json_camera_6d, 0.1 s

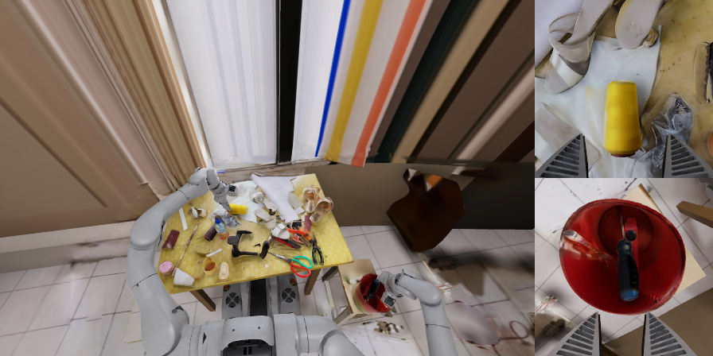R 589 528 1025, 24 42 87, -81 -41 42, 45. L -215 145 1202, 18 47 86, -12 88 -45, 80. Camera 1121, -3 -69 -72
{"right": {"position": [0.589, 0.528, 1.025], "rotation": [-0.537, 0.808, -0.242, -0.807, -0.409, 0.425], "gripper": 0.045}, "left": {"position": [-0.215, 0.145, 1.202], "rotation": [0.977, 0.025, -0.213, -0.122, 0.882, -0.455], "gripper": 0.080}}

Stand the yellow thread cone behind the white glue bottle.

{"right": {"position": [0.589, 0.528, 1.025], "rotation": [-0.538, 0.808, -0.242, -0.807, -0.410, 0.425], "gripper": 0.046}, "left": {"position": [-0.210, 0.143, 1.208], "rotation": [0.978, 0.022, -0.207, -0.114, 0.888, -0.446], "gripper": 0.082}}
